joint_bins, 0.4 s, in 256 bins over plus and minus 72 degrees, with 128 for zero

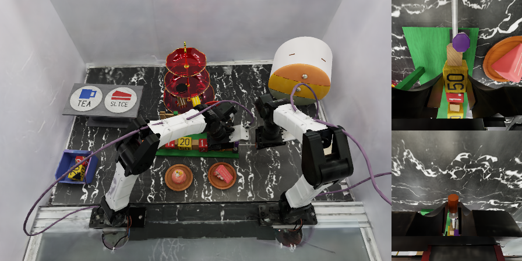R joints 14 92 60 -59 10 105, 263 -239 49, 1 -18 -98, -100 3 -2, 20. L joints -52 121 96 -45 10 38, 269 -69 49, 6 -37 -93, -100 3 -8, 42. Camera -189 3 940, 51 1 -86, -1 -100 -2

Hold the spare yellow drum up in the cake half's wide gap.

128 128 128 128 128 128 18 128 128 128 128 128 129 162
